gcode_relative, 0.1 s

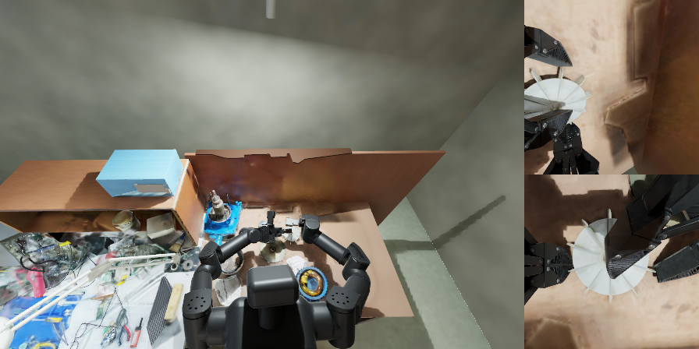R 518 -255 15, 10 -3 -99, 98 -17 10, 0. L 538 -145 34, 41 -61 -68, -33 -79 51, 69. Camera -69 24 1301, 65 -1 -76, -2 -100 0

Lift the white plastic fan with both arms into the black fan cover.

T1 G91 G1 X0.3 Y0.3 Z4.0
T2 G91 G1 X0.1 Y-0.1 Z3.6 A0.0 B0.0 C0.0 S66.2
